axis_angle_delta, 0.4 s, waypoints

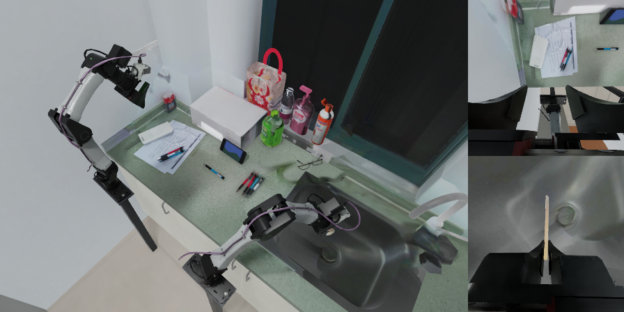R 469 -529 154, 45 -24 -86, -47 -88 0, 7. L 275 357 507, 50 2 -87, 0 -100 -3, 87. Camera -149 -566 1312, 46 40 -79, 65 -76 0

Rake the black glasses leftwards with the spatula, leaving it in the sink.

right position: -2.7 0.0 -6.1; rotation: -0.43 -0.59 -0.69 4.5; gripper: 0.0
left position: 0.0 -0.1 0.0; rotation: -0.60 0.45 -0.66 0.1; gripper: 8.7
